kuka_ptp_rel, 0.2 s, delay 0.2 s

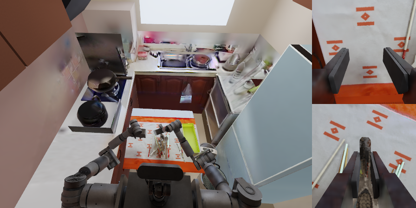R joints 149 -102 -120 -62 17 88 10, 588 3 101, 45 22 -87, 43 -90 0, 10. L joints -126 -93 141 -102 -24 120 -58, 491 193 123, 13 0 -99, -4 -100 -1, 37. Camera -110 5 1261, 66 3 -75, 5 -100 0

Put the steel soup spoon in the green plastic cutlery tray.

R: PTP_REL {A1 -1.01, A2 4.63, A3 2.22, A4 -2.73, A5 -0.02, A6 0.90, A7 0.82}
R: GRIP(0.0)
L: PTP_REL {A1 -0.52, A2 -2.81, A3 3.51, A4 6.59, A5 -0.80, A6 -4.17, A7 -1.22}
L: GRIP(36.4)
